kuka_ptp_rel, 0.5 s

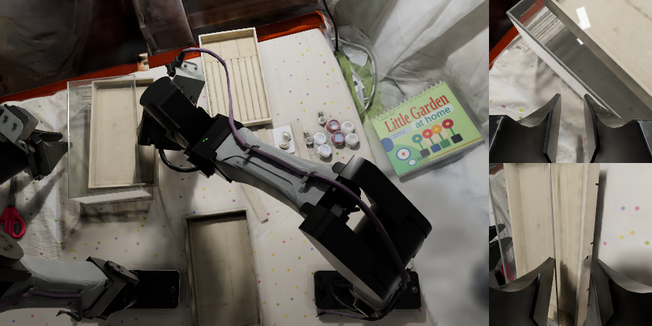R joints 51 112 72 -2 1 56, 299 186 79, 47 57 -67, 8 -79 -61, 44. L joints 52 101 55 -43 63 90, 283 369 66, 70 -55 -46, -62 -78 0, 25. Camera 67 5 771, 24 0 -97, 0 -100 0

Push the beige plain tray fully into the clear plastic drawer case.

R: PTP_REL {A1 0.03, A2 -0.11, A3 0.03, A4 -0.02, A5 0.21, A6 -0.15}
R: GRIP(44.3)
L: GRIP(25.8)
